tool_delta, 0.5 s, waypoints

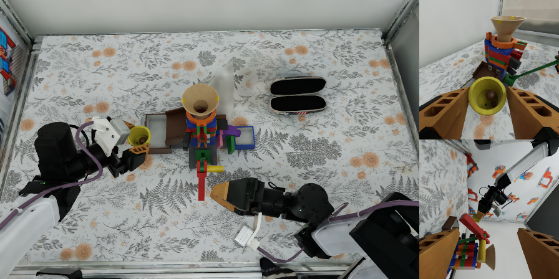R 9 672 186, -98 -7 17, 4 -98 -17, 92. L -173 691 322, 72 36 60, 63 2 -77, 54. Camera 845, -1 91 42, 100 1 0

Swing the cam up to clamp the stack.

R513485496504503499501 L502499500500500500489
